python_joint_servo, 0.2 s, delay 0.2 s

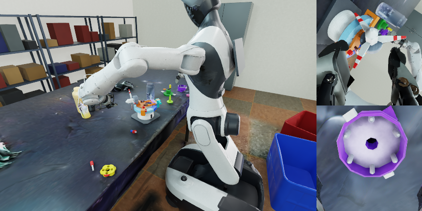R joints 24 -43 -84 -56 -105 -11 -59, 358 -528 80, -19 17 -97, 67 75 0, 120. L joints -20 -30 56 -65 -95 -5 -65, 461 353 216, 25 -78 -58, 55 -38 75, 46. Camera -279 985 684, 46 -75 -47, -85 -53 0
right.servo_j([0.425, -0.752, -1.472, -0.981, -1.825, -0.200, -1.034])
right.gripper.move(0.120)
left.servo_j([-0.352, -0.524, 0.982, -1.132, -1.654, -0.096, -1.129])
left.gripper.move(0.046)

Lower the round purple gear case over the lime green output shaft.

right.servo_j([0.404, -0.756, -1.463, -0.971, -1.824, -0.196, -1.030])
right.gripper.move(0.119)
